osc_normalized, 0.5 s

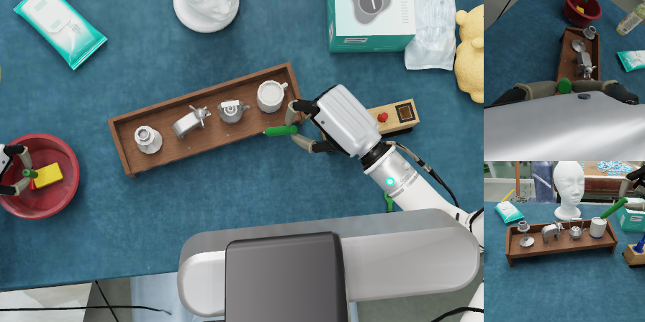R 388 -120 237, -1 82 -57, 86 30 41, 13, tips -6 80 129, -6 120 135, -13 89 82, -31 89 77, -50 95 73. L 388 370 111, -9 -49 -87, 98 -19 1, 14, tips -6 74 128, -5 114 134, 6 83 82, 24 84 76, 43 90 74. Camera 210 -16 1111, 15 -2 -99, -12 -99 0

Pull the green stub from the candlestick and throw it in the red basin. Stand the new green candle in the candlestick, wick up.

[0.034, 0.324, 0.083, 0.365, -0.006, 0.130, 1.00, 0.000, 0.000, 0.000, 0.000, 0.000, 0.000, 0.000, 0.000, 0.000, 0.000, 0.000, 0.000, 0.000, 0.000, 0.000, 0.002, 0.007, -0.051, -0.003, -0.008, 0.006, 0.19, -0.001, -0.054, 0.014, -0.001, 0.048, 0.016, 0.000, 0.000, 0.000, 0.000, 0.000, 0.000, 0.000, 0.000, 0.000]
